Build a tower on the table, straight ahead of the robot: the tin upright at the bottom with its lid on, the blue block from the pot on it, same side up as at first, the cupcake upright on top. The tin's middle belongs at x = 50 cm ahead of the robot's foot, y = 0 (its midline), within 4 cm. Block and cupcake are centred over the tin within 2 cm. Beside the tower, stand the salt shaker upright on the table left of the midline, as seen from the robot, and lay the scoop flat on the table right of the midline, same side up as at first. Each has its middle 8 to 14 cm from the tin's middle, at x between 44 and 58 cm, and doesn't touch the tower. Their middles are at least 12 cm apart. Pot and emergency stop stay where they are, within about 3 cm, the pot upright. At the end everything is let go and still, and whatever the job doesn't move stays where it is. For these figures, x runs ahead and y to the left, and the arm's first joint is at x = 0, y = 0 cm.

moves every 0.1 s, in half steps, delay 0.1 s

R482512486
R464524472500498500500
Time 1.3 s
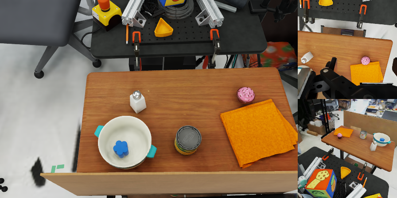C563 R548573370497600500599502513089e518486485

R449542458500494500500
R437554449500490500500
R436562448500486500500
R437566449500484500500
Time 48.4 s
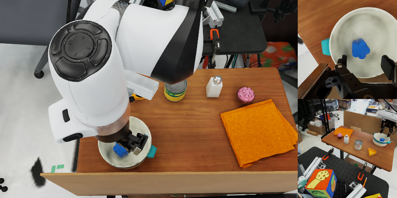C563 R481641292500600501591500459059e511520394

hold
hold
hold
hold
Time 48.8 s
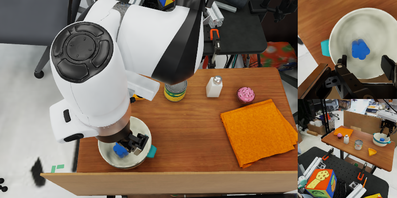C563 R482642292500600501591500459059e511521394

R499520496
R497540490
R497560490
R497572490
R496564488
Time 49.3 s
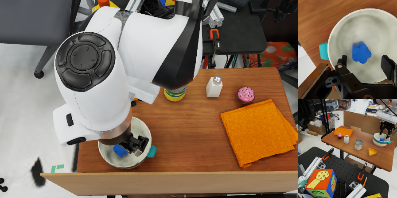C563 R482646292500600502591501459059e511523392

R496552488
R499532488494500499500
R500516490494500499500
R500506490494500499500
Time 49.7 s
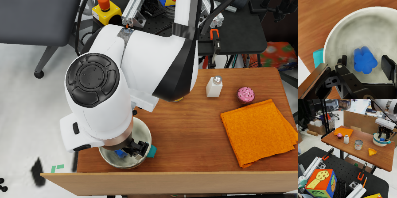C563 R481654292499600503591502459059e511527390

R500502493494500499500
R500502493494500499500
R501502494494500499500
R501502494494500499460
R501502494494500499460
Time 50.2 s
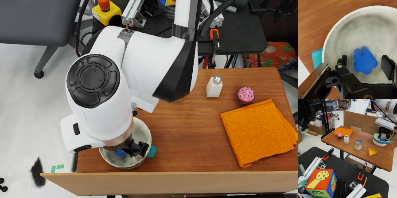C563 R481655292499600503591502459058e510528390

R501502494494500499460
R500504497494500499460
R502504499496500498463
R502504503498500497463
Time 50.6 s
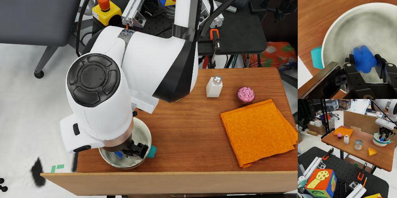C563 R481655291499600501591501459037e510528390

R505472514499500498463
R508442521
R524412539499494498490
R540386557500488497490
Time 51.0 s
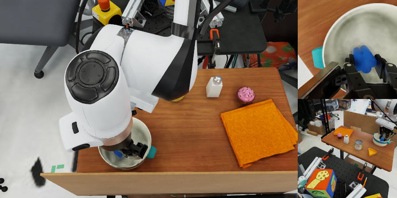C563 R481653291499600500591500458037e511526391

R554386572502482499490
R561398585503478500490
R545430574504482502490
R526458558504486502490
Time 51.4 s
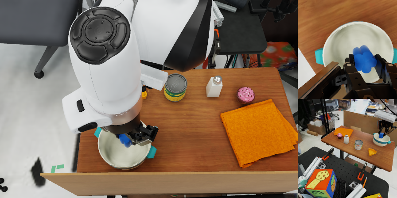C563 R488640296501600499593499463037e513515398

R507476540504490502490
R498486527502492503490
R495488516502494503490
R495486514501494502490
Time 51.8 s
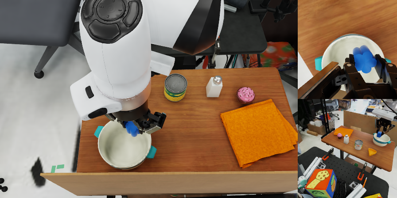C563 R490638301501600500594499466037e514510401

R497484510
R498486507
R496490505
R498496504
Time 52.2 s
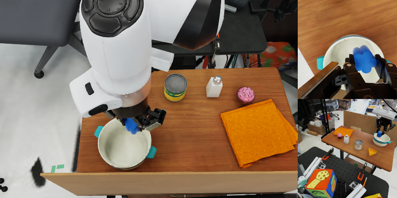C563 R490636302500600500595499468037e514509402

hold
hold
hold
hold
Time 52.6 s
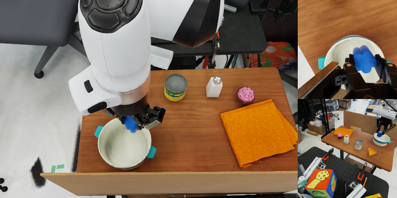C563 R490635302500600500595500469037e514508403

hold
R512490516
R526476531501498502490
R542472553501492502490
R557468570500488500490
R563472581498484501490
R562478583497480500490
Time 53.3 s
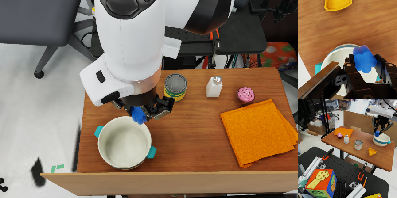C563 R495633308500600502596501473037e516504407

R562486583494478499490
R562490583494476499490
R563496581494476499490
R563498578494476499490
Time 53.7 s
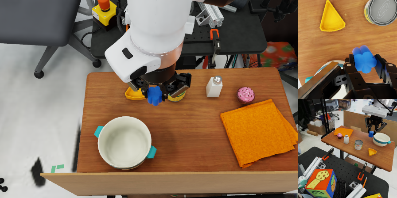C563 R504632320500600503599501484037e518498416

R559504573494478499490
R553508565494480499490
R543508550494484499490
R532512536493488498490
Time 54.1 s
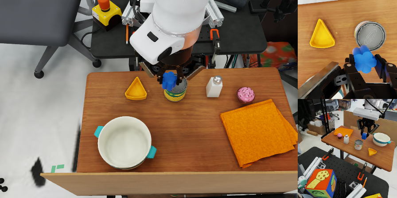C563 R513634332499600503600501495037e519494422

R524514522492492499490
R517516512493496500490
R515516506494496499490
R514512502494498499490
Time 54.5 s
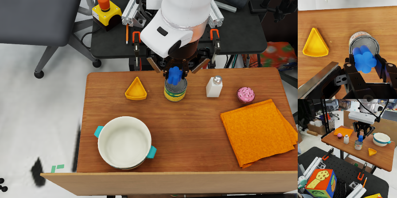C563 R516637337500600503600500499037e519493424

R509508496494498499490
R507510492
R506512488
R505516486
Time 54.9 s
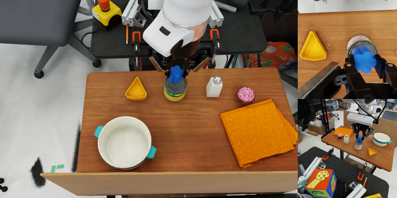C563 R517639339500600503600500500037e520493424

R504518485
R505518484
R505514484
R504512482
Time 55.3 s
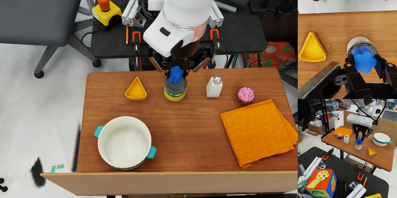C563 R517640339500600502600500500037e520493423

R504508482
R504508482
R504508482
R504508485
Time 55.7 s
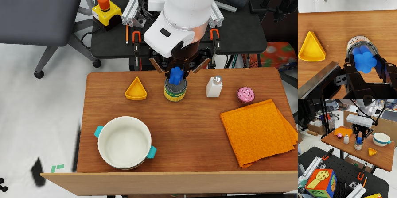C563 R517640339500600501600500501037e520493423

R502506489
R501502492
R500500493
R498498494
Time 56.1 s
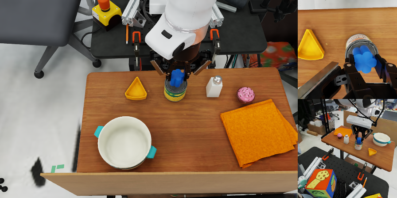C563 R518641338500600500600500501037e520494422

R499498496
hold
hold
hold
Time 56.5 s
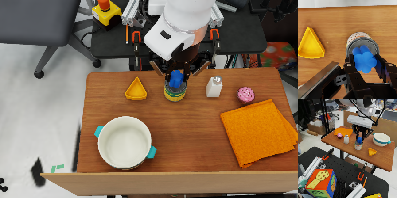C563 R517641337500600500600500501037e520494421

hold
hold
hold
hold
R500498500500500500526
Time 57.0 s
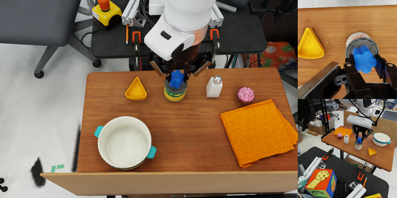C563 R518641337500600500600500500037e520494421

R500498500500500500526
R500498500500500500526
R501498502500500500525
R504474505500500500516
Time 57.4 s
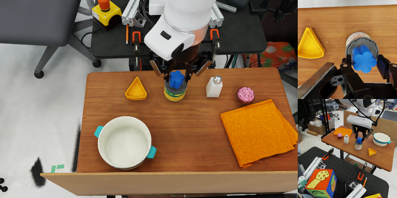C563 R518641337500600500600500500051e520494422

R507450510500500500507
R529440508500496500500
R550434507500492500500
R575446504501484502500
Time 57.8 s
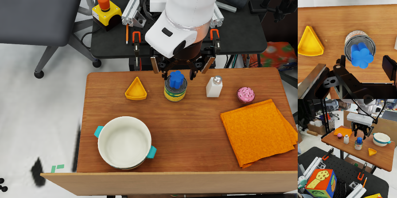C563 R519637336501600500600499501063e520493423

R587460500501480502500
R590478497500476503500
R588490494501474504500
R584500495501470504500
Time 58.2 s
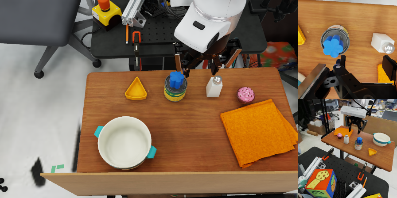C563 R533632335502600500599498511063e522491426

R582508493501468504500
R580518490501466504517
R579524489501464504517
R578530487501466504515
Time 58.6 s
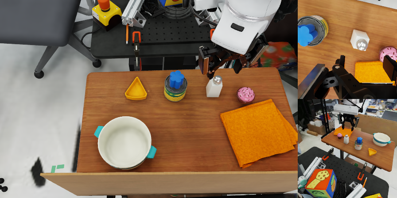C563 R547632335502600500597498526070e526492425

R576534485501466504505
R552528486499474506500
R545530486499478506500
R538532487498480504500
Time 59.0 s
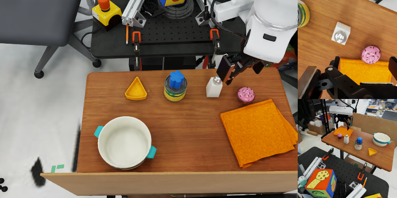C563 R559636334502600501592498539080e529495421

R536530488498482504500
R528526487497486502500
R522526486497488502500
R515526486495490504500
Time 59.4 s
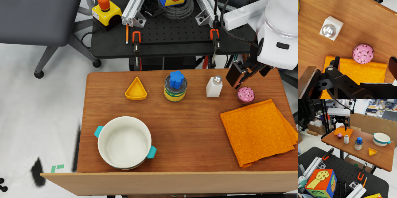C563 R565640334501600502589498545080e532498417

R512526486495492504500
R510524487495492504500
R510524490495492504500
R509522488494494502500
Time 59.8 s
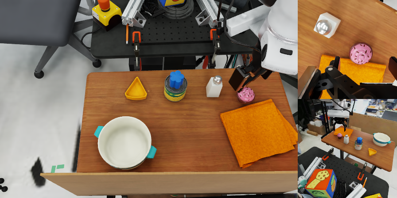C563 R567643334501600502588498547080e533500415

R510522490496494501500
R507518490496494501500
R506512491497494502500
R503506490495496504500
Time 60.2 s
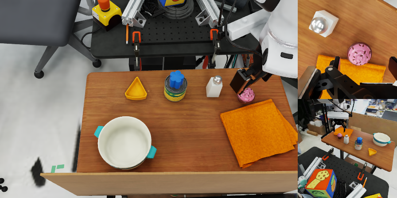C563 R568646333501600502588498548080e534501414

R500504490494496502500
R500502493494496502500
R500502493495496504500
R498504497
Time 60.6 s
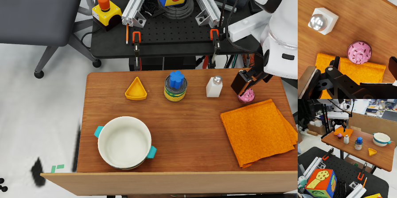C563 R568646333501600501587499549080e534501413

R498504497
R498502497
hold
hold
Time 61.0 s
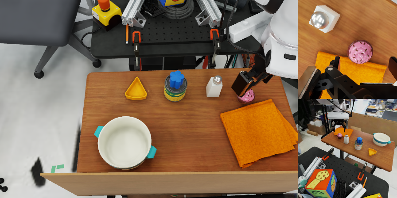C563 R568646332500600500586500551080e534502413

hold
hold
hold
R502516496
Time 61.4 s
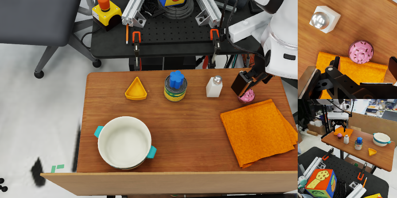C563 R568646332499600500587501550080e535502413

R503534490
R503550490
R501560492
R502556493
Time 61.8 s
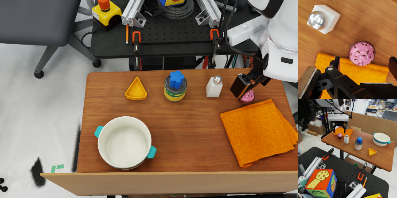C563 R568650332499600500587501550080e535504411

R502548493
R502532496
R502520496
R500510497
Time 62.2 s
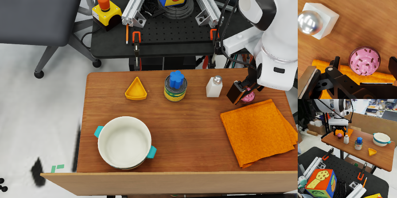C563 R568657332499600500587501550080e537507407

R502504499
hold
R500500500
R500500500500500500460
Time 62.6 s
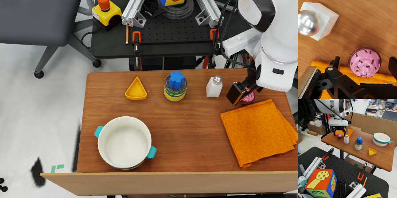C563 R568658332499600500587501550080e537508407

R500502500500500500460
R500502500500500500460
R500502500500500500460
R500500500500500500460
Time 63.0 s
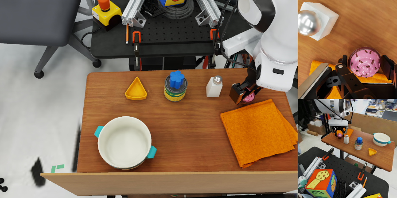C563 R568658332499600500587501550055e537508407

R500502500502500499460
R496468505502500499460
R496436511502500499460
R487396510
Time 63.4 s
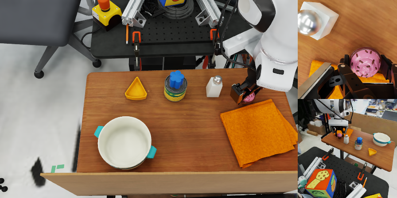C563 R568657331499600500587501550052e537507407

R475364514
R476384518
R480418527
R488458534505498496490
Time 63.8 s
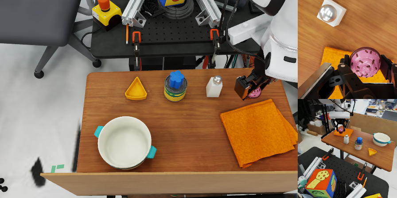C563 R566644328499600498587502549052e534502413

R492484536506496498490
R495492534506496498490
R496490528505496496490
R498486521505498496490
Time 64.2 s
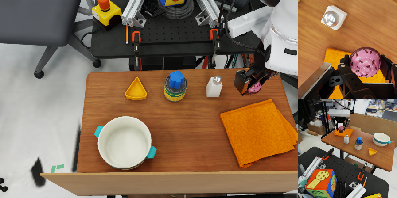C563 R566642331499600499587502549052e533499415

R498486514
R496488508
R498494504
hold
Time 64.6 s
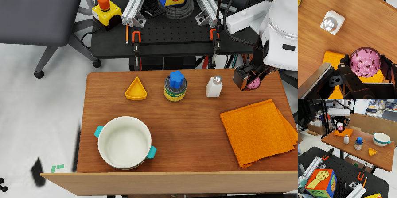C563 R565640333500600500587500550052e532498417

hold
R503504498
R502504496
R502504496
R502504496
R502504496
R502504496
R502504496
R502504496
R483484498
R464464499
R438450501
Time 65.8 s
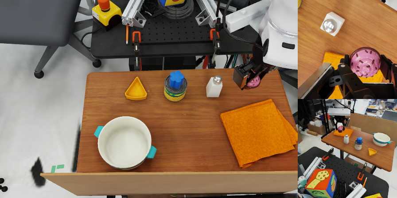C563 R565639333500600501587500550052e531497418

R421438504
R408438511
R404442519
R404448525
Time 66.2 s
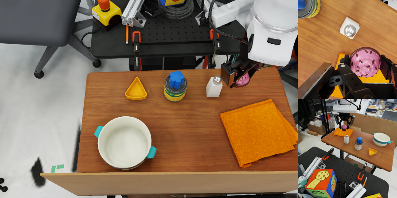C563 R554633331500600501587499549052e527495421

R406454528
R406458528
R405462526
R404468525
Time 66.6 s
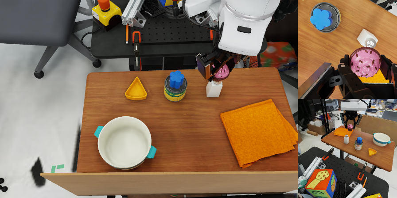C563 R540628333500600501587500549052e523491426

R404474525
R408488524
R420498523
R437504519
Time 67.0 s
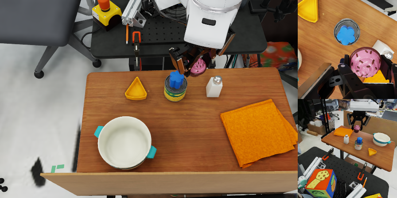C563 R526626335500600501587499549052e519490430

R456514515
R472520509
R482524503494498499490
R486526501494498499490
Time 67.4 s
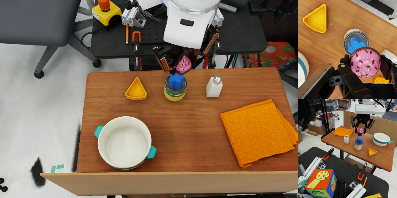C563 R519628337500600503587499549052e518490430

R488526497494498499490
R488520494494498499490
R490518493
R491520494
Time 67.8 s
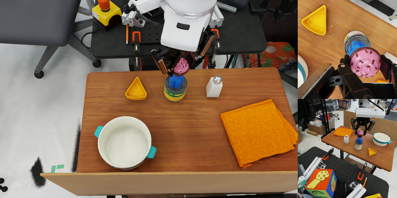C563 R518631338500600503587498549052e518490428

R492522493
R494522495
R494516495
R494510495
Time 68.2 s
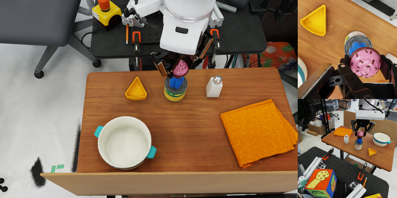C563 R518633338500600502587498550052e518491427

R494506495
R494502495
R494502495
R495502496
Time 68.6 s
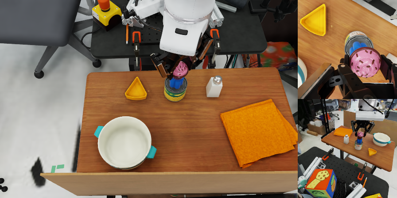C563 R518634337500600502587499550052e518491426

R496502498
hold
hold
hold
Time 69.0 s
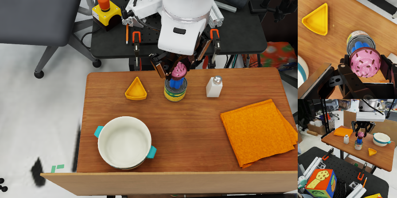C563 R517634337500600500587500550052e517491426

hold
R500500500501500502526
R500500500501500502526
R500498500501500502526
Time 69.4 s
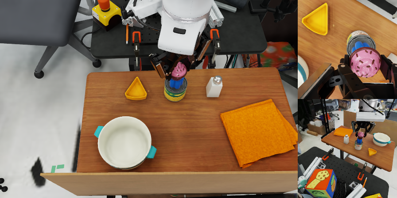C563 R517634337500600500587500550055e517491426

R500498500501500502519
R501474504501500502510
R502450509
R501418514
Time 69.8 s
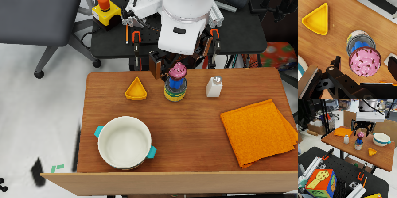C563 R517634337500600500587500550078e517491427

R500390520
R499386528
R499394538
R498426537
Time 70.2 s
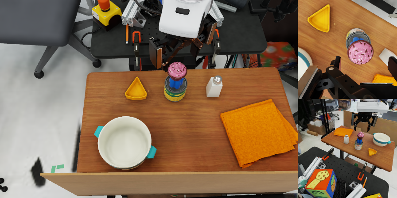C563 R518622337501600500587500550078e517488435

R497458532
R498482527
R498494521
R498496517
